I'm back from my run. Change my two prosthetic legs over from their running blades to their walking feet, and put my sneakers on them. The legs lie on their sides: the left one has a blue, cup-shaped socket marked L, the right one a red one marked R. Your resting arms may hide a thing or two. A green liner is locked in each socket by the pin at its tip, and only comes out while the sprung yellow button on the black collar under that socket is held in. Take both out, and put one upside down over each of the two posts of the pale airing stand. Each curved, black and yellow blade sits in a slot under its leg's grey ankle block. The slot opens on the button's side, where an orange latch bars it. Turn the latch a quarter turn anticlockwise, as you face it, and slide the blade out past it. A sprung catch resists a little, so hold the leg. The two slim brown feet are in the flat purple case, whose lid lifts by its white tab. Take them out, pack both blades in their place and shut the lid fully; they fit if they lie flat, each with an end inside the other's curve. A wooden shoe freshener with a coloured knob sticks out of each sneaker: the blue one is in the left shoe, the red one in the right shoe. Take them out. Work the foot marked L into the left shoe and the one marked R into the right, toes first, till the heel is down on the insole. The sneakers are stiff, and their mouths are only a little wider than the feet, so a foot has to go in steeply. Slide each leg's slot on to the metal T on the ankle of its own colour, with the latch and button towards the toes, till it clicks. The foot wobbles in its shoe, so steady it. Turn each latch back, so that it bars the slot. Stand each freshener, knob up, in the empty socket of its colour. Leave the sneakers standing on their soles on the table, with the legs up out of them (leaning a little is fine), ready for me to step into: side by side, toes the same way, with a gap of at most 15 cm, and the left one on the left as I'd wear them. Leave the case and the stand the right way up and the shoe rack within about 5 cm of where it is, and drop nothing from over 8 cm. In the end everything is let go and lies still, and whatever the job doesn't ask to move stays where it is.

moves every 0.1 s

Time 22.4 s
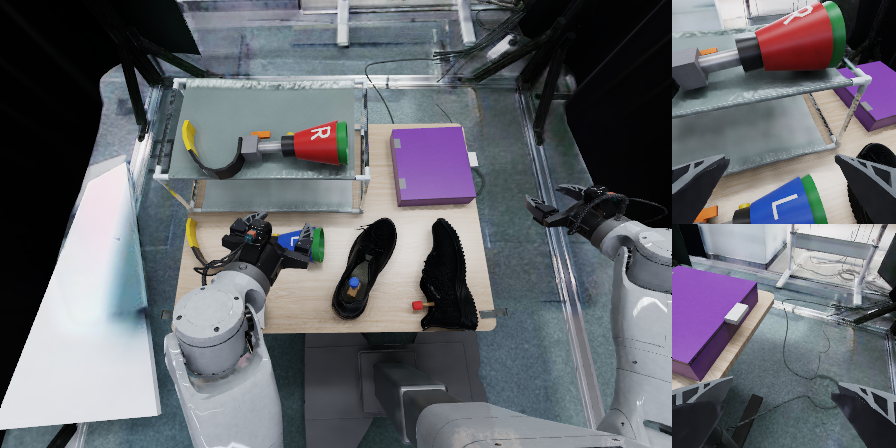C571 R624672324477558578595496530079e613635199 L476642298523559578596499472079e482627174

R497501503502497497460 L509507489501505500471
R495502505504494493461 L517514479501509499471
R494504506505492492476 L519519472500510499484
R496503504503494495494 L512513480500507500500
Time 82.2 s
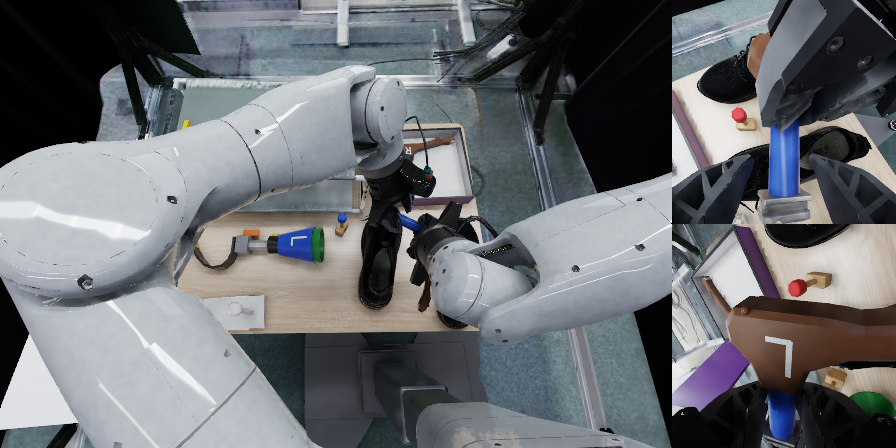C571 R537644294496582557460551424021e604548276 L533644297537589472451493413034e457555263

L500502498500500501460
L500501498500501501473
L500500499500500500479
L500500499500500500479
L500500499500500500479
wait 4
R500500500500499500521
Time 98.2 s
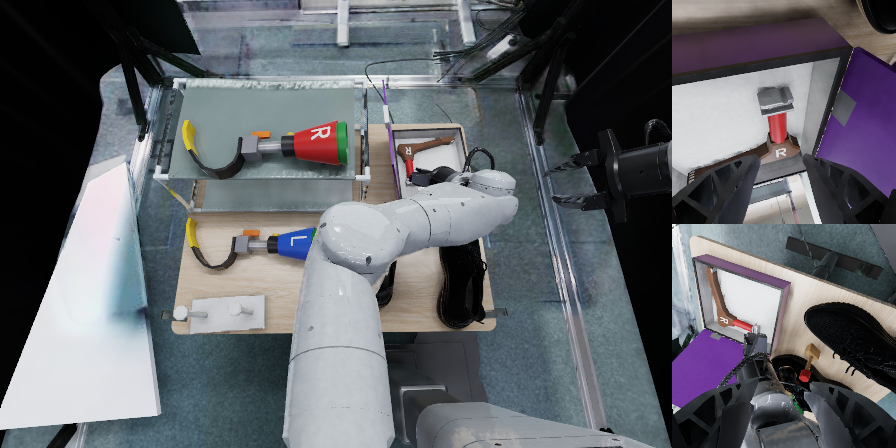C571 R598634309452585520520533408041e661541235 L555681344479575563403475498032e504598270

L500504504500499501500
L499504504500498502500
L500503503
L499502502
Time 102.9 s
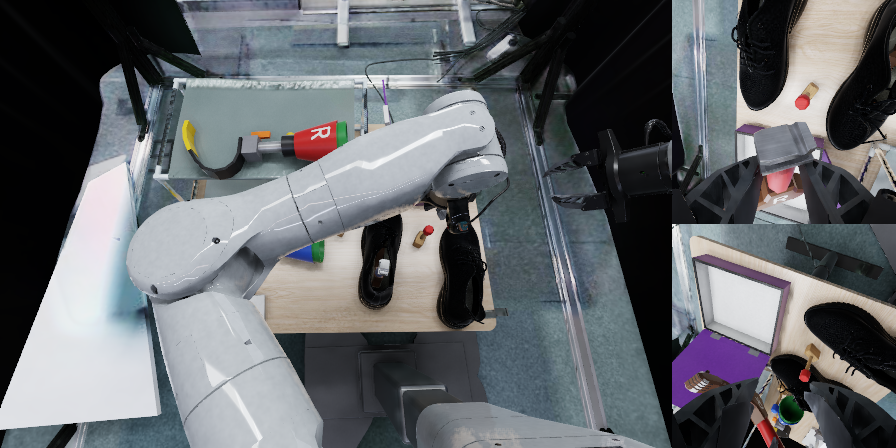C571 R598634309452585520520533408041e661541235 L553639303528596510405529487022e462583265

L505468470487490493490e489477499
L502472475488490496490
L504477476487490496490
L506478479487489496490
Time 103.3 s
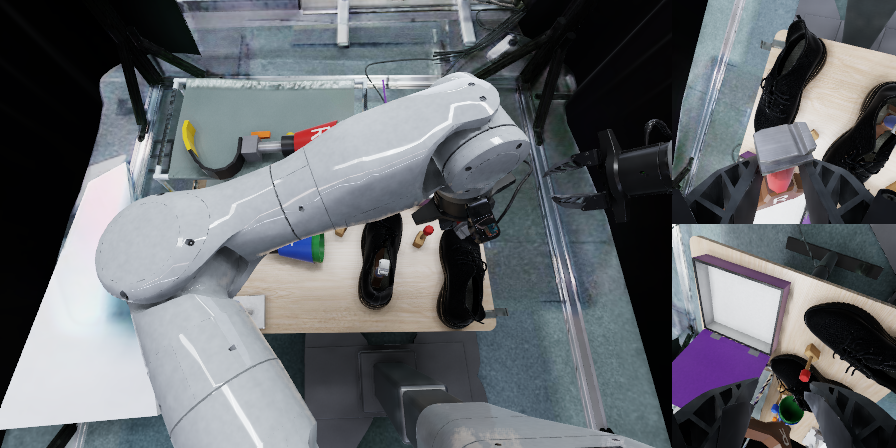C571 R598634309452585520520533408041e661541235 L554629290534594494411530466022e460578265

L506481482487489497490e497482502
L507483483487489497490e498479502
L504487487487489499490
L506489487486489499490
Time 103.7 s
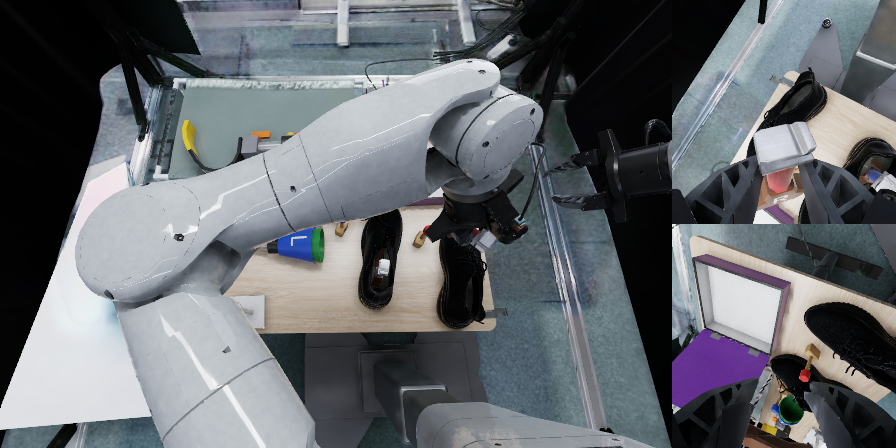C571 R598634309452585520520533408041e661541235 L557623282539590480419523446022e459573265

L508491488485490499490
L509492489485490499490e503493503
L509493490485490499490e503491503
L507494492485491500490
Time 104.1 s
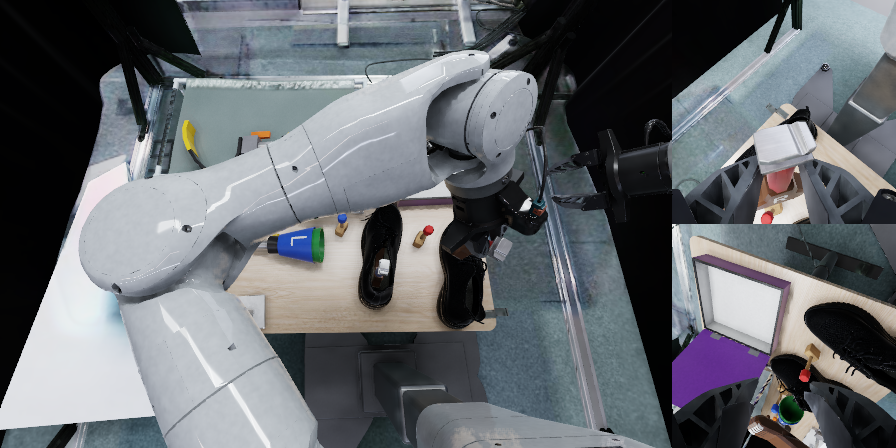C571 R598634309452585520520533408041e661541235 L561620276544583465428508431022e461573266

L508496492484491500490
L509497492484492500490
L509496492484492500490e505500503
L509496493483492500490e505499503
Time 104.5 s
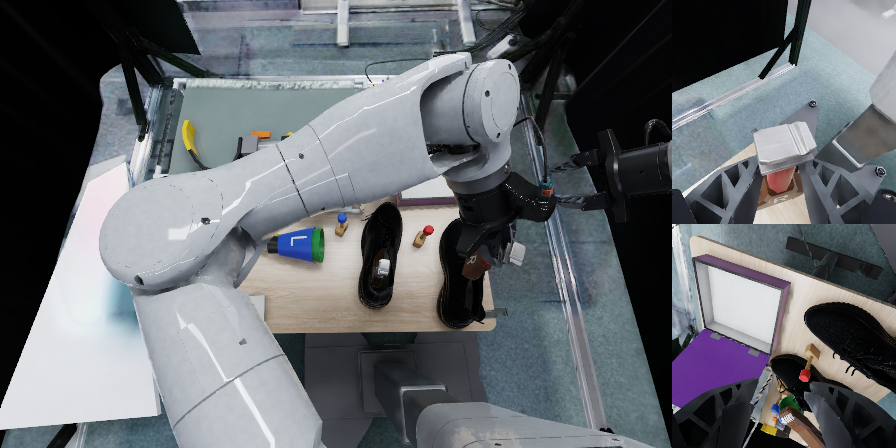C571 R598634309452585520520533408041e661541235 L564619272549572451437489423022e463575267

L508499495483492501490
L509500494483492501490
L509500494483493501490
L509500494483493501490
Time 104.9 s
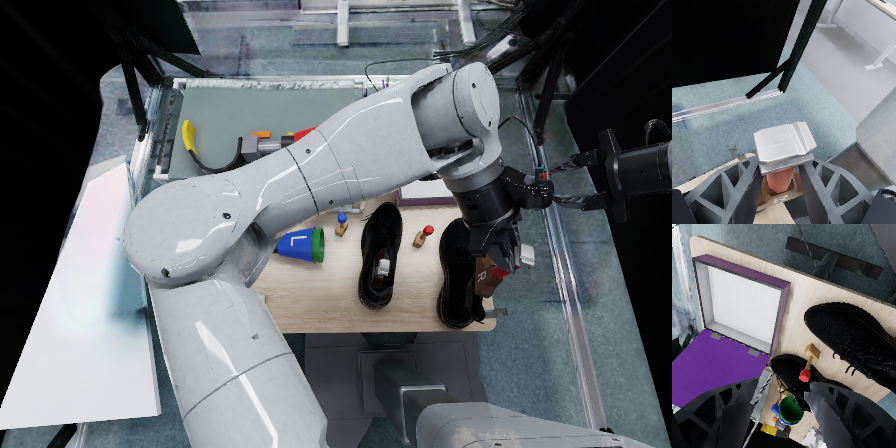C571 R598634309452585520520533408041e661541235 L568619269553559440447468422022e465578268

L509500494483494502490
L509501495482494502490e507505503
L509501495482494502490e507505502
L507503497483494503490
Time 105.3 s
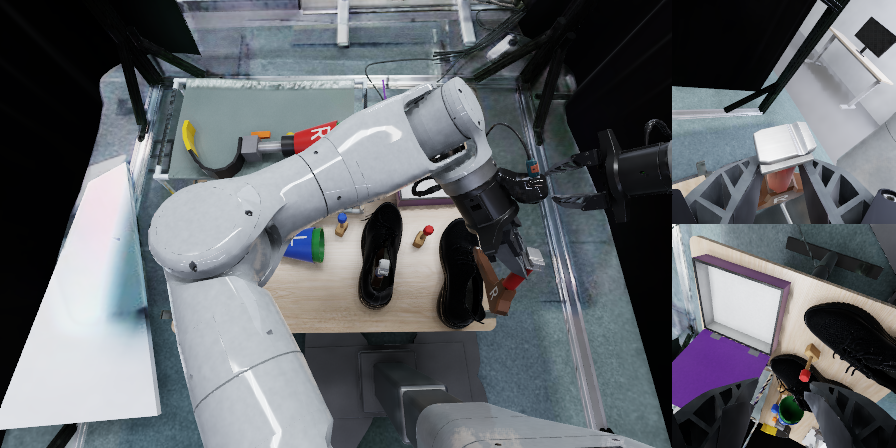C571 R598634309452585520520533408041e661541235 L572619267558544431455446429022e468582269

L508501496484494502490
L506501497487495502490
L505500497489497501490
L504500499494498500490
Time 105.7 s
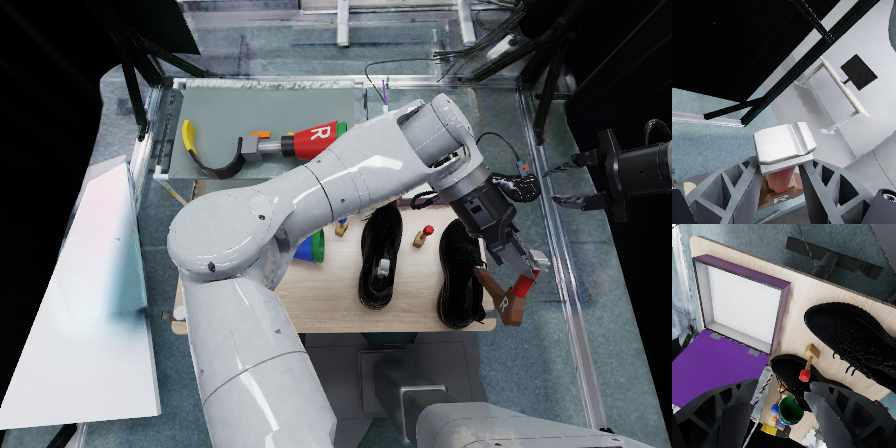C571 R598634309452585520520533408041e661541235 L574620265561532428461433437022e470586268

L503500498494498500490e501497502
L504498498492497501490e502497502
L504501499492497502490
L505500498492498501490
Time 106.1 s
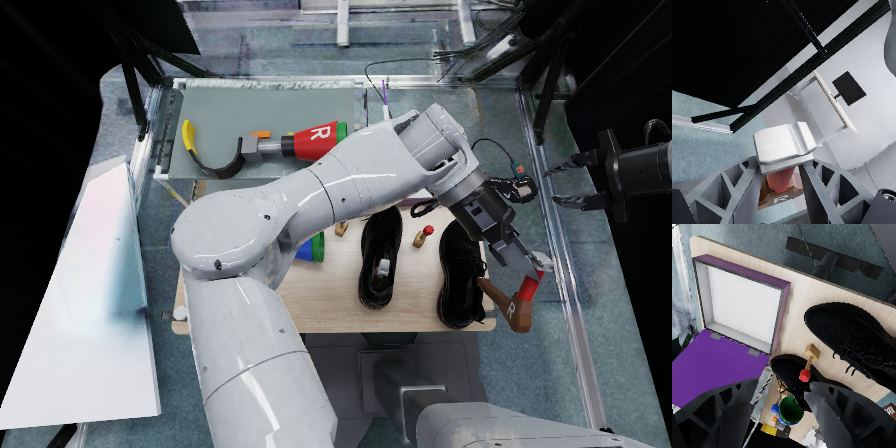C571 R598634309452585520520533408041e661541235 L576620264564525427464426444022e470587269

L502500499496499500490
hold
L500498501
L500498501
L500498501
L500498501
L500498501
L500498501
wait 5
L500514500497500501490
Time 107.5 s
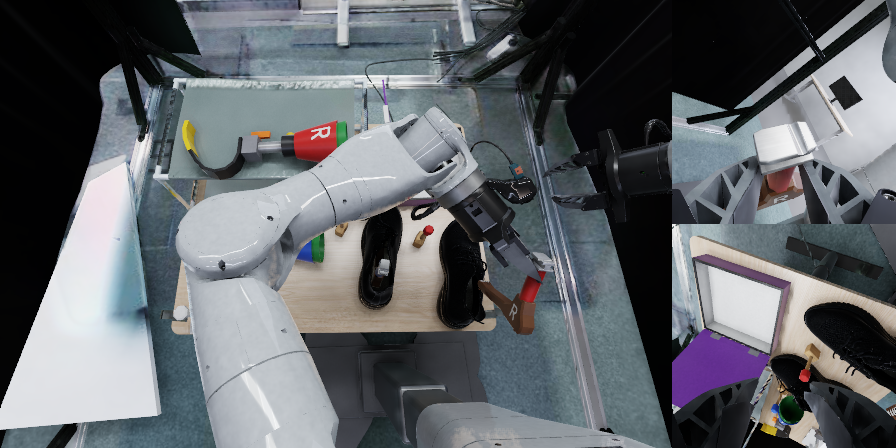C571 R598634309452585520520533408041e661541235 L576620265564523427464424445022e471588268

L501529500494501502490
L501540500497501502490
L501540501
L500524500
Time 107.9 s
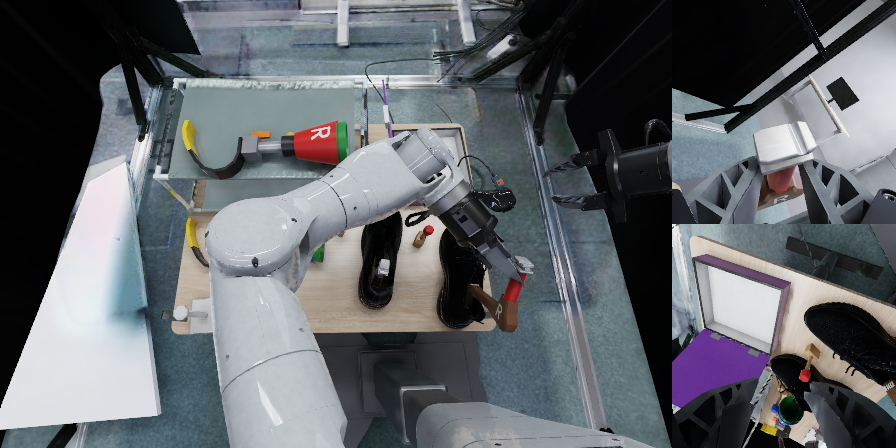C571 R598634309452585520520533408041e661541235 L576632265563521426464422448022e476593269

L501525505503500501490
L502531513506500500490
L502522509503500501490
L502522508505500501490
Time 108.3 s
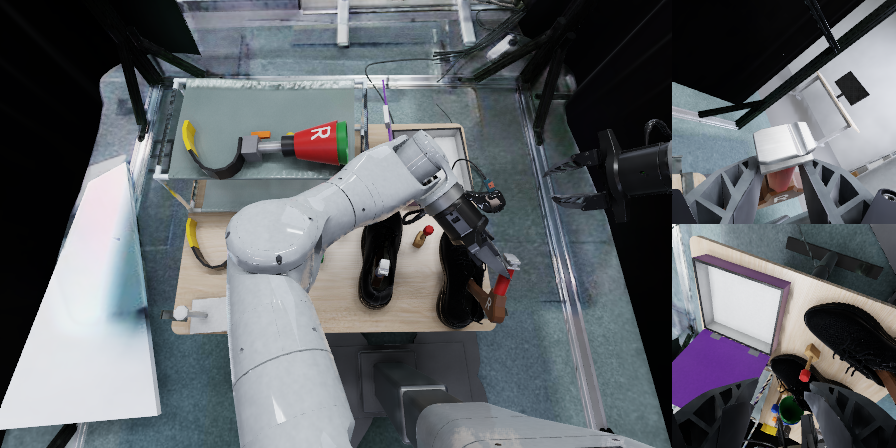C571 R598634309452585520520533408041e661541235 L577642269564526427464426443022e480595269

L502530512509500499490
L501522508505500500490
L500517503508499500490
L501518500514500499490e491493500
